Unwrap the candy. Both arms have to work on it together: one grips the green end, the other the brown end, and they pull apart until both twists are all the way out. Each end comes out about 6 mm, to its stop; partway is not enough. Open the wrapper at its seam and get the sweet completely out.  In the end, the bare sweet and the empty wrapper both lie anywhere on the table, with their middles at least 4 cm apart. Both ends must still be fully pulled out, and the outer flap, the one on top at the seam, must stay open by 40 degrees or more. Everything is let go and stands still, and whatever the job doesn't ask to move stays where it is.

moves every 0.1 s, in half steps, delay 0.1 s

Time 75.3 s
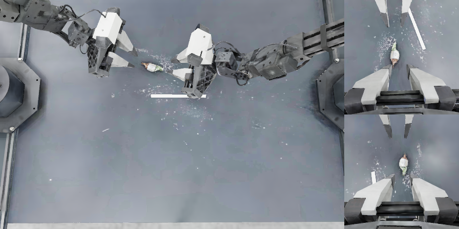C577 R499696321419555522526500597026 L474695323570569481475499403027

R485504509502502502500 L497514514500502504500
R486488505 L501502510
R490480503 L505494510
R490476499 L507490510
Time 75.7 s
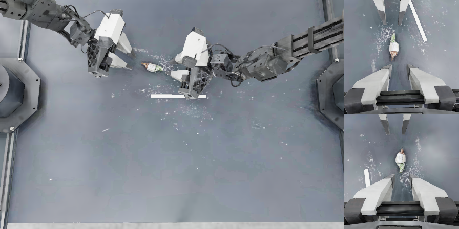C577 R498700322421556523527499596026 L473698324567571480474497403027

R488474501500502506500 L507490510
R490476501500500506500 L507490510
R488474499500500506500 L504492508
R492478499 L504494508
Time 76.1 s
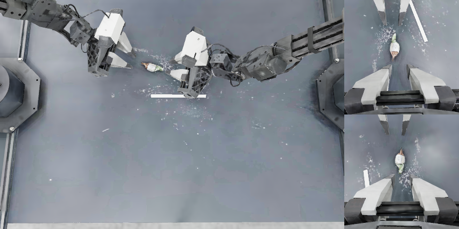C577 R498699322420556524527499596026 L473698325568571480474498403027

R494482498 L502494504
R496484498 L504494502
R498490500 L502496502
R498496498 L502496502
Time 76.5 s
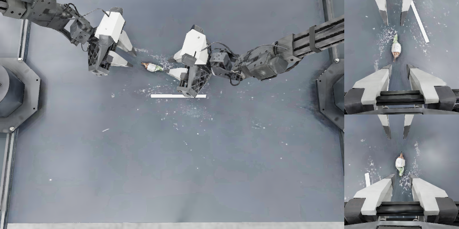C577 R497697323420554524528499596026 L474697325568571481474498403027

hold
hold
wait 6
R494506500500502500500 L508506501500502502500
R488514501500506500500 L518512501500506500500
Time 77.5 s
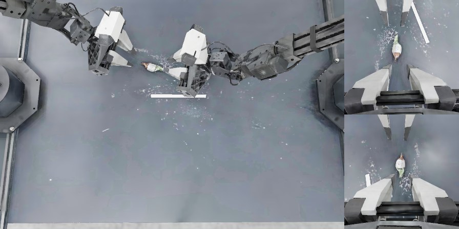C577 R496697323419554525529499596026 L475697326568570481474499404027

R482524501500508500500 L524524500498508502500
R482534499500510498500 L526534498498512502500
R486534499498510498500 L522534497498510502500
R490532497498508498500 L516532493498508502500
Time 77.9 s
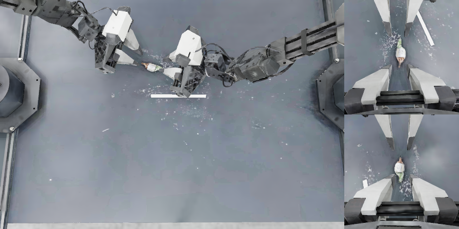C577 R493700323421554529533499594026 L478700327568570478469499405027

R496526496 L509526491498506502500
R498520498 L505520492
R500516498 L501514490
R502512498 L501510490
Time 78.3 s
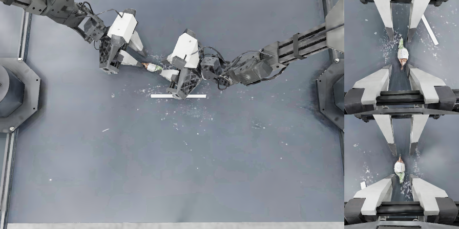C577 R493702324421554530535500593026 L480703327567570477468499405027

R502510496 L501508490
R502510498 L499508490
R502508498 L499508488
R502506496 L499506492
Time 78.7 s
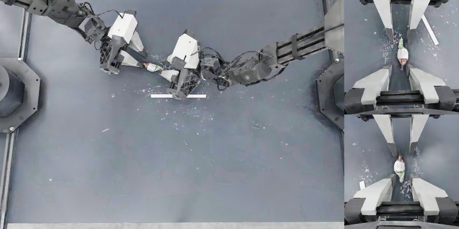C577 R493703323422554530535499594026 L480703327567570476468499405027

L500504494
hold
hold
hold
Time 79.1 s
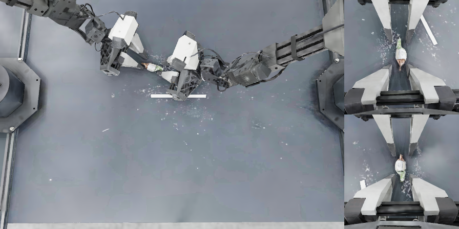C577 R493703323421554530535499594026 L480703326566571476467498406026

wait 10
R500502500 L500500498500500500495
R502504500 L498504496500500500495
R502504500500500500474 L498502498500500500475
R500502500500500500474 L496504498500500500477
R502502502502500500487 L494506498500500502490
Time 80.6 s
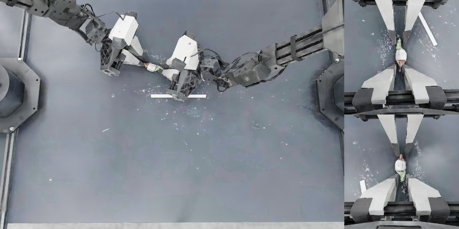C577 R493703323421554530535499594006 L480703326567570476467499406003

R502502500500498500495 L496504498
R500500500500500500495 L494504496
R502502502500500500495 L496504498
R502496500 L494498496
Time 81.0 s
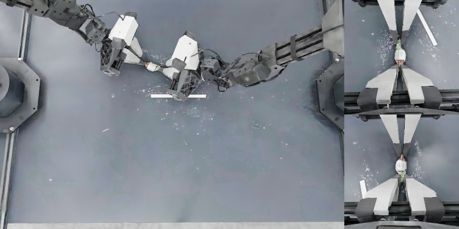C577 R493703323421554530535500594006 L480703326567570476467499406003

R502490500 L496492496
R500484500 L496486500
R502480502 L496480502
R506480502 L494484504
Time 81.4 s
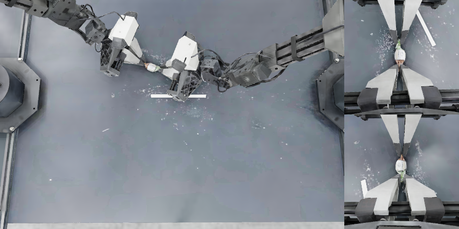C577 R493702323421554530534499594006 L480702325566571475467498406003

R508484501 L492486504
R512490499 L491490509
R512492501 L486494507
R514494501 L485496509
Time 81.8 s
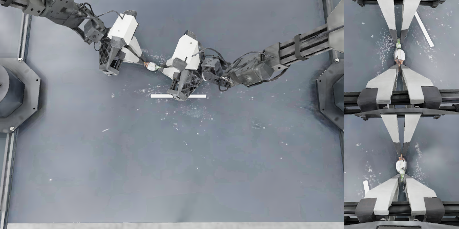C577 R493701322421553530534499594006 L479701325566570475466498406003

R516496499 L483498511
R514494501 L485498509
R512496501 L487496509
R510494503 L489498511
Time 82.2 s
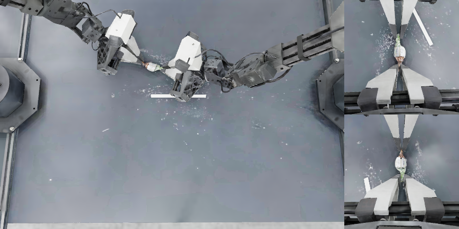C577 R494701322421553530534499594005 L479701325567570475467498406003

R508496503 L487500511
R508496503 L489500511
R508498501 L487500509
R506498504 L487500511
R508498503 L489502511
R508498503 L489502511
R508498503 L487502511
R508498503 L487502511
R508498503 L487502511
R510498503 L487502511
R510498503 L487500513
R510498503 L485502511
R512498501 L483502513
R512500501 L483502513
